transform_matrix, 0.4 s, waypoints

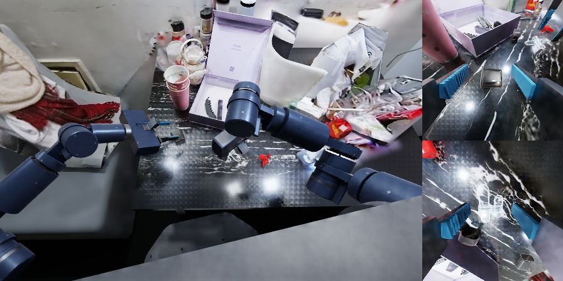R 440 -167 50, 0 0 -100, -46 89 0, 62. L 562 36 70, 24 -79 -57, -95 -30 1, 66. Base. Head -12 62. Camera 152 -16 705, 47 -12 -88, -21 -98 2
right matrix: -0.888 -0.459 -0.002 0.440 -0.459 0.888 -0.002 -0.167 0.002 -0.001 -1.000 0.050; gripper: 0.062
left matrix: 0.173 -0.955 0.242 0.562 -0.541 -0.297 -0.787 0.036 0.823 0.005 -0.568 0.070; gripper: 0.066
base: 0.000 0.000 0.000
head: -0.207 1.083

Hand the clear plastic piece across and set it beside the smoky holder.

right matrix: -0.887 -0.462 0.000 0.440 -0.462 0.887 0.003 -0.168 -0.002 0.003 -1.000 0.014; gripper: 0.061
left matrix: 0.173 -0.955 0.240 0.561 -0.541 -0.296 -0.787 0.036 0.823 0.007 -0.568 0.070; gripper: 0.067
head: -0.207 1.081
